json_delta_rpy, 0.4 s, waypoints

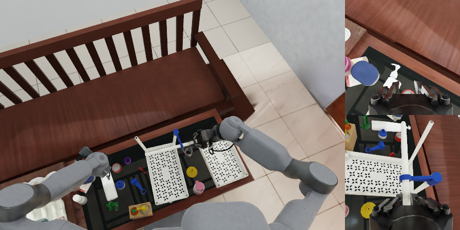R 487 -33 276, 10 54 -83, 94 22 25, 16. L 443 431 197, 34 22 -91, 74 -66 12, 32. Camera 65 52 1461, 44 -1 -90, -3 -100 -1

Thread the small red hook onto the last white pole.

{"right": {"position": {"x": 0.0, "y": -0.6, "z": 0.2}, "rotation": {"roll": -0.4, "pitch": -0.3, "yaw": -0.3}, "grip": 0.00}, "left": {"position": {"x": -5.5, "y": -56.2, "z": -35.6}, "rotation": {"roll": -0.5, "pitch": 1.5, "yaw": -1.4}, "grip": 0.35}}
